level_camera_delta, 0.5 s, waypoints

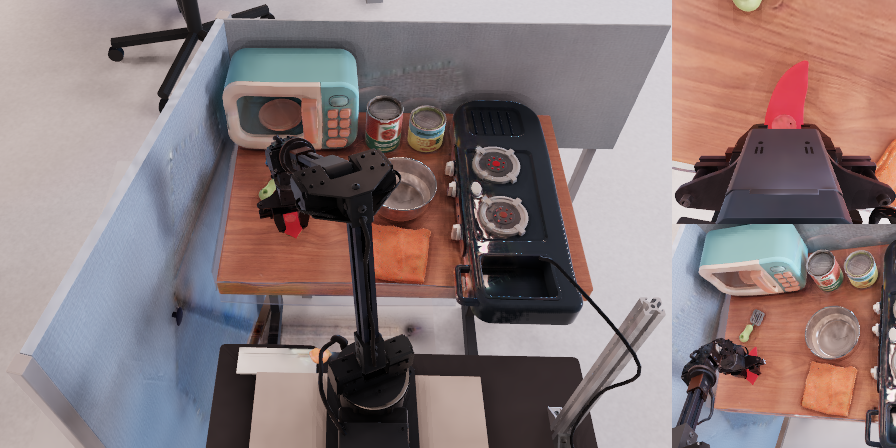R -71 835 647, 0 100 0, 97 0 24, 27. Camera 889, 0 79 61, 100 0 0

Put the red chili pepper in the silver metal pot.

R656464566501502500482
